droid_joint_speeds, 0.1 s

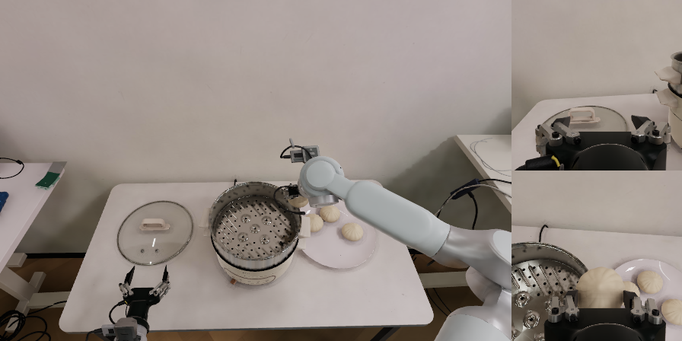R joints 15 42 -48 102 135 -36 69, 594 -174 267, 50 3 -86, 6 -100 0, 63. L joints 102 -84 -33 -120 -5 4 -4, 413 272 165, 97 7 -24, 5 -100 -6, 90. Camera 13 -37 1001, 68 0 -73, -1 -100 0

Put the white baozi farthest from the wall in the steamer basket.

[0.43, 0.13, -0.55, -0.05, 0.11, 0.22, -0.19, 0.44, 0.00, 0.00, 0.00, 0.00, 0.00, 0.00, 0.00, 0.00]
